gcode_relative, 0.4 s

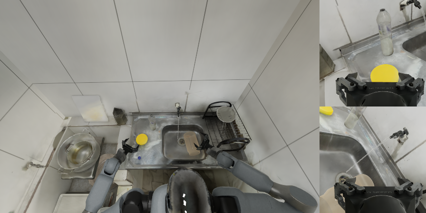R 463 -210 133, 79 38 -47, 61 -49 63, 102. L 448 316 112, 82 -33 -47, -45 -87 -19, 102. Camera -55 77 1184, 63 2 -77, 0 -100 -2

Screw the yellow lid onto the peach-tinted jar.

T1 G91 G1 X-17.6 Y-1.1 Z-15.9 A-12.3 B1.2 C11.1 S101.8
T2 G91 G1 X8.5 Y-8.4 Z-18.1 A3.1 B4.2 C-1.1 S101.8
